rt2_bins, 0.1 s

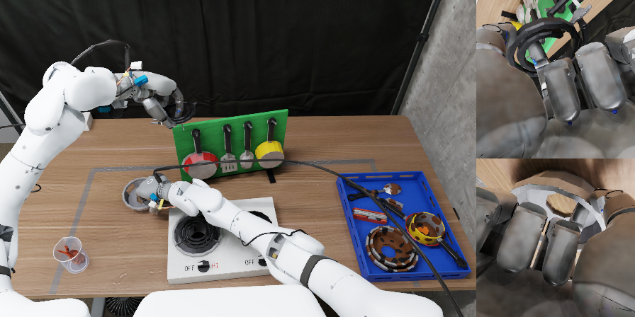R 576 267 29, 13 8 -99, -85 -50 -16, 4, tips -56 -156 227, -53 -167 227, -30 -144 134, -9 -147 130, 10 -154 122. L 573 131 405, -3 -13 -99, 98 -21 0, 15, tips -57 156 221, -58 182 223, -30 153 127, -9 155 123, 10 161 115. Camera -88 3 1013, 66 -3 -75, -4 -100 0

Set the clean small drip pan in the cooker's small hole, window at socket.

0 128 127 127 128 128 128 255 128 128 128 128 128 128 128 128 128 128 128 128 128 128 128 128 128 128 128 128 128 255 128 128 128 128 128 128 128 128 128 128 128 128 128 128 128
